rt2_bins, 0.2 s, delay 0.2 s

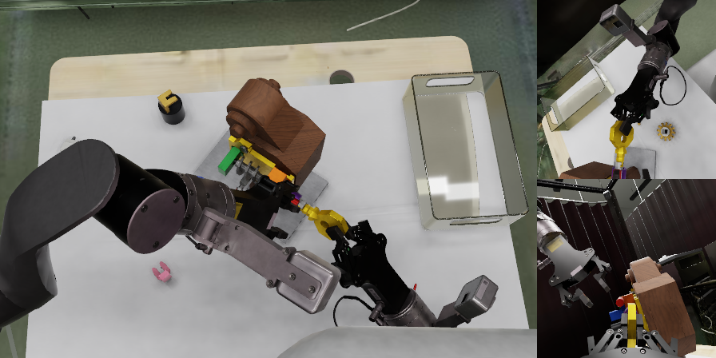R 288 -33 231, 64 60 48, 76 -55 -33, 9. L 290 43 287, 13 -53 -84, -80 44 -40, 28. Camera 112 64 964, 32 -1 -95, -3 -100 0

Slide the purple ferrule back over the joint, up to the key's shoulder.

0 128 128 128 128 128 128 255 134 126 128 156 123 129 159
